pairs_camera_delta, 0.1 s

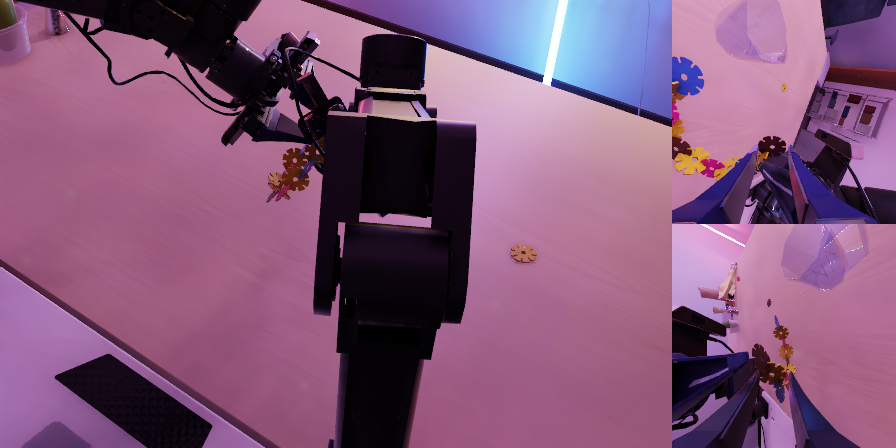R -18 -83 923, -37 -2 93, 50 84 21, 31. L -17 -109 934, 78 53 32, 61 -58 -54, 31. Camera 707, 0 -75 -66

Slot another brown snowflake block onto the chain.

R: position x=+3 y=-10 z=-1 rotation rx=+2.0 ry=+0.7 rz=-0.1 grip=-31 | L: position x=-9 y=+18 z=+0 rotation rx=-2.5 ry=-0.9 rz=+3.3 grip=-31
